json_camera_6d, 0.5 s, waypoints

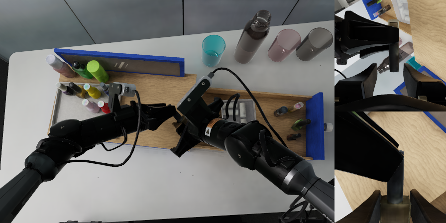R 37 22 610, -45 -14 88, 65 -73 22, 31. L -3 -5 585, 87 -26 41, -45 -14 88, 40. Camera 780, -7 -22 -97
{"right": {"position": [0.037, 0.022, 0.610], "rotation": [-0.609, -0.674, -0.418, 0.652, -0.726, 0.221], "gripper": 0.031}, "left": {"position": [-0.003, -0.005, 0.585], "rotation": [0.175, 0.954, 0.245, -0.454, -0.142, 0.879], "gripper": 0.040}}

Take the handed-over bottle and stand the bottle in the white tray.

{"right": {"position": [0.034, 0.020, 0.607], "rotation": [-0.607, -0.670, -0.428, 0.649, -0.728, 0.220], "gripper": 0.027}, "left": {"position": [0.000, -0.009, 0.588], "rotation": [0.184, 0.950, 0.254, -0.467, -0.143, 0.873], "gripper": 0.041}}
